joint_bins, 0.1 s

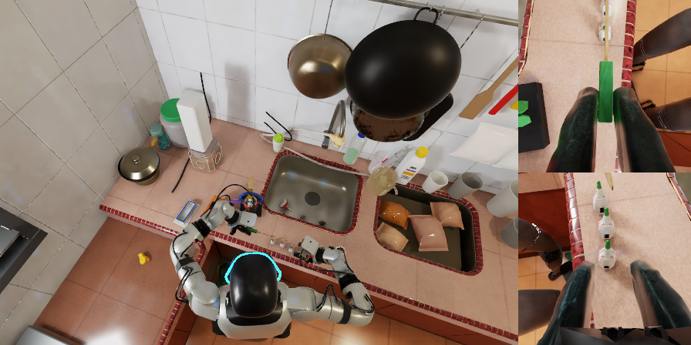R joints 13 -73 9 -14 40 7 44, 220 -180 46, 40 65 -64, 86 -51 2, 29. L joints -75 43 -64 10 -29 23 -70, 289 17 96, -12 -55 -83, -96 28 -5, 10. Camera -105 -2 1131, 54 -2 -84, -1 -100 2

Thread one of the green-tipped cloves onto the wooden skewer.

128 128 128 128 128 128 128 97 128 128 128 128 128 128 128 0
